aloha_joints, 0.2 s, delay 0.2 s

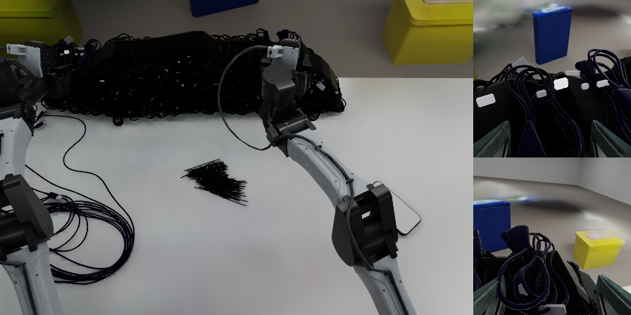R joints 26 156 142 11 43 -5, 688 -96 213, 96 -29 -5, -28 -95 13, 70. L joints 22 153 138 -5 33 9, 694 487 166, 94 -21 -28, -21 -98 3, 61. Camera 25 27 850, 51 1 -86, 1 -100 0
[0.375, 2.665, 2.409, -0.085, 0.567, 0.157, 0.62, 0.462, 2.730, 2.477, 0.191, 0.753, -0.087, 0.71]

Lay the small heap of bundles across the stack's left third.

[0.435, 2.228, 1.799, 0.037, 0.618, 0.201, 0.63, 0.538, 2.305, 1.946, 0.130, 0.804, 0.063, 0.71]
